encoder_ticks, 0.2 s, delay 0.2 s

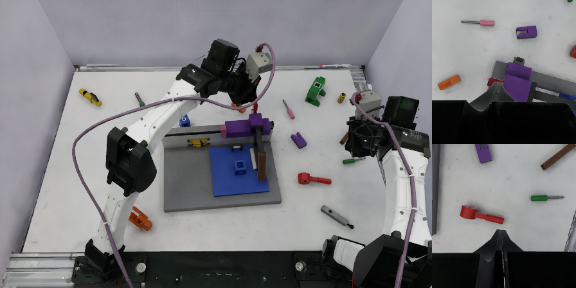R joints -17 68 65 -51 -19 -23, 280 -353 203, 63 14 -76, 20 -98 -1, 0. L joints -37 129 130 -39 28 19, 433 -104 223, 28 -79 -54, -94 -34 2, 0. Camera -168 9 954, 52 0 -86, -1 -100 0
1850,2816,2787,1463,1831,1785,0,1623,3521,3529,1609,2368,2261,0

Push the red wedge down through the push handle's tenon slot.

1849,2816,2787,1463,1831,1785,0,1622,3529,3524,1646,2374,2262,0
